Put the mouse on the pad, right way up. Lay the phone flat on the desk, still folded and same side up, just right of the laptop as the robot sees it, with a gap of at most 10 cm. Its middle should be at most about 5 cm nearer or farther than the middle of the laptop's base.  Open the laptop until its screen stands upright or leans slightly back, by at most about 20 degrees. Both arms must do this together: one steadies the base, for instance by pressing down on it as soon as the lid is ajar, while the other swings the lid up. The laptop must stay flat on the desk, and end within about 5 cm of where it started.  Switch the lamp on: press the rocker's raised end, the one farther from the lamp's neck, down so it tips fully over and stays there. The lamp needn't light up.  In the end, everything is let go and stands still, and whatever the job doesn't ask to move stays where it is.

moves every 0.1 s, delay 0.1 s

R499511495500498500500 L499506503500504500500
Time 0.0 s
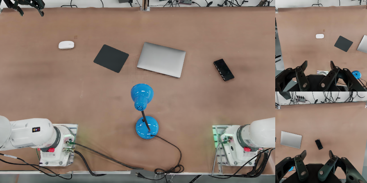C572 R647657398498600497600502497084e641593281 L374657389494599492600506504085e377592276

R498522491500496500500 L498512506500508499500
R497534486501494500500 L497519509500512499500
R496541481502493500500 L496524511500515498500
R495543476502492500500 L495526512500516498500
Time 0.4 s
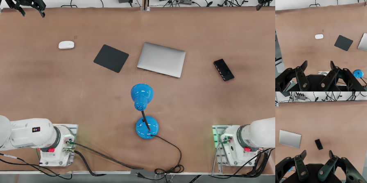C572 R647664398498600496600502499084e640593280 L374660390494599492600505497085e377592277

R495529476502493500500 L495520510500513499500
R495528475503493500500 L494519510501513499500
R495528476503493500500 L494519510501514499500
R495534475503492499500 L493521510501515498500
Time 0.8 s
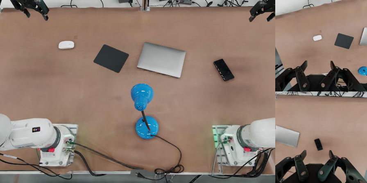C572 R646676393498600496600502505084e640592277 L373667394495600492599504483085e377593280

R496527478503494499500 L493517508501512499500
R496529478503493499500 L493518509500513499500
R496530478503493499500 L493520510501514499500
R496535477503492499500 L492522511501516499500
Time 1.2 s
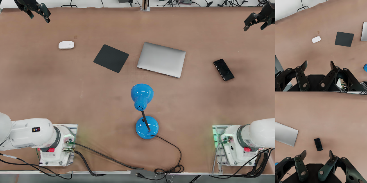C572 R644687389498600496599503511084e640591274 L373673396495600493595502470085e376593282

R497527480502493499500 L492518509501512499500
R497528480502493499500 L492519509500513499500
R497529480503493499500 L492520510500514499500
R497534479503492499500 L492523511501516499500
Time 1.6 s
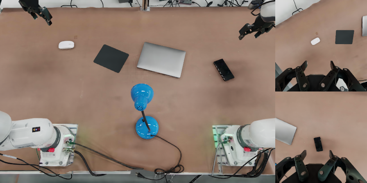C572 R643698384498600496599503517084e640591273 L372679399496600494591501458085e376594285

R497526481503494499500 L492519509501512499500
R497528481503494499500 L492520509501513499500
R497530482503493499500 L492521509501514499500
R496535482503492498500 L492523511501516499500
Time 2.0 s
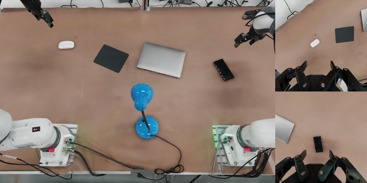C572 R643709380498600497598503522084e640591273 L371685402497600495584500446085e375596288

R497527485502494498500 L493519509501512500500
R497530486502494499500 L493520509501513500500
R497534488502494499500 L493522510501514500500
R497541489502493499500 L492524511501516500500
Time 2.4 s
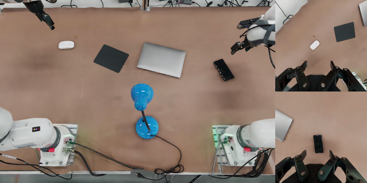C572 R642719375498600499596502527084e640591273 L370692405498600496577499436085e374597291

R497535491501495499500 L492520509501513500500
R497538492501495499500 L492521509501513500500
R497539494501495499500 L492522510501514500500
R497544493501494499500 L492525511501516500500
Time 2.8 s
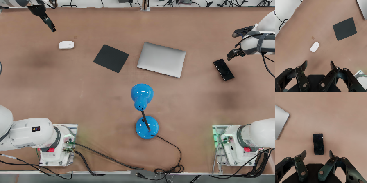C572 R641730372499600499595502530084e640592278 L369699408499600496568498426085e373599295

R497535494501495499500 L492520509501513501500
R497536496500496499500 L492527511501516501500
R498536498501497500500 L491533514501520501500
R498528500 L492528512501517501500
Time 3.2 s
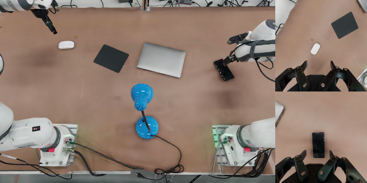C572 R641742370499600499594501533084e640594285 L368706410499600497556498417085e372601299

R498518500 L491533513501518501500
R498508501 L490536515501519501500
R498501502 L491530514501517501500
R498497502 L491534515501518500500
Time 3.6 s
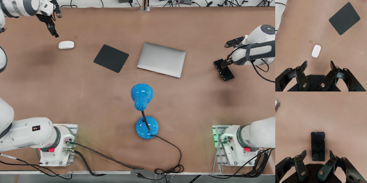C572 R641748369499600499594501534084e639596290 L367717413499600498541498409085e371605304

R498497502 L491536517501519500500
R498497502 L491534518501518500500
R498497502 L492537518501516500500
R498497502 L493537518502515501500
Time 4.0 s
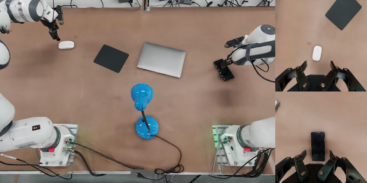C572 R641748369499600499594501534084e639596290 L366728416500600498525498403085e369609309

R498497502 L493534517502513501500
R498498501 L494529515501511501500
R498498500 L494519513501509500500
R498498500 L495514512501507500500
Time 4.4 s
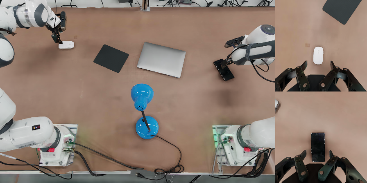C572 R641748370499600500594501535084e639596290 L365739418500600499514499401085e367614314

R498498500 L494511510501505501500
R498498500 L495509509501504501500
R498498499 L495509508501504501500
R499498499 L496509508501504501500
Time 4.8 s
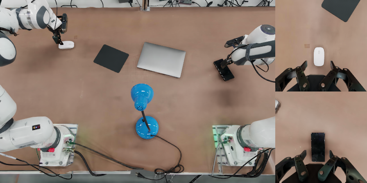C572 R640748370499600500594501535084e639596290 L365743419500600499511499401085e366617317

R499498499 L495509508501503501500
R499498499 L495509508501503501500
R499498499 L495508508501503501500
R499498499 L495505507501503501500
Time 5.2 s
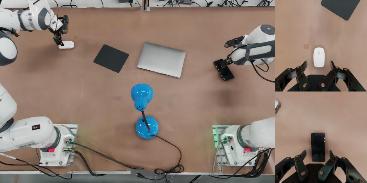C572 R640748370499600500594501535084e639596290 L365746420500600499510499400085e366618318

R499498499 L495502507
R499498499 L495500507
R499498499 L495498507
L495498506
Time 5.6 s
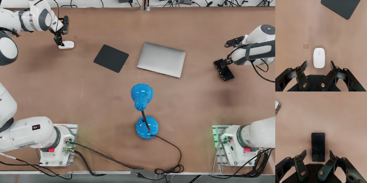C572 R640748370499600500594501535084e639596290 L365747420500600499509499400085e366619318

L495499506
L495499506
R501500498 L495499506
R501500498 L495499506
R501500498 L495499506
L495499506
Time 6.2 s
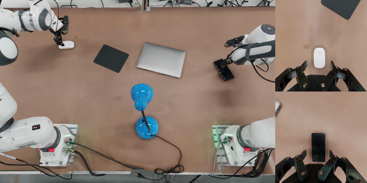C572 R640747370499600501594501535084e639596290 L365747420500600500509500400085e366619318

L497500505
L498500503
hold
hold
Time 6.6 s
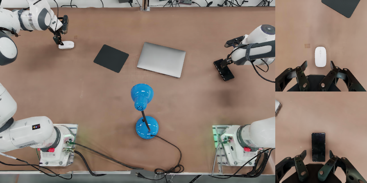C572 R640747370499600501594501535084e639596290 L364747421499600500508500400085e365620319

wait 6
R500508499 L500508498
R499516499 L500515497
R499524499 L500522496
R499529501 L500526498
R499532503 L500525499
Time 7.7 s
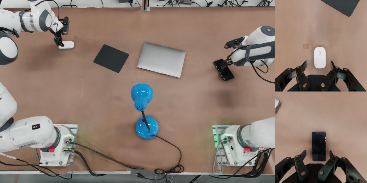C572 R640749368499600500594501535084e639596290 L364750421500600499507499400085e365621320

R498532505 L500521499
R498529506 L499516500
R498525507 L498511501
R498522508 L498509501
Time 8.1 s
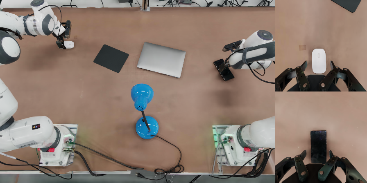C572 R640755367499600500594501535084e639598295 L365757420500600499506499400085e364624322

R497521509 L497508502
R497517510 L497506502
R497517510 L497506502
R497518510 L497507502
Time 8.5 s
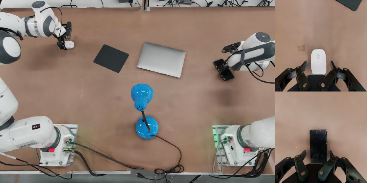C572 R640758366499600500594501535084e639600297 L365759420501600499506499400085e364625323

R497516511 L497506502
R497515511 L497504502
R497513511 L497502502
R497512511 L496501502
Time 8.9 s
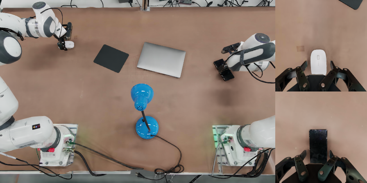C572 R640759366499600500594501535084e639600298 L365761420501600499506499400085e364626323

R496511511 L496500502
R496511511 L497500501
R496511511 L498500501
R496511511
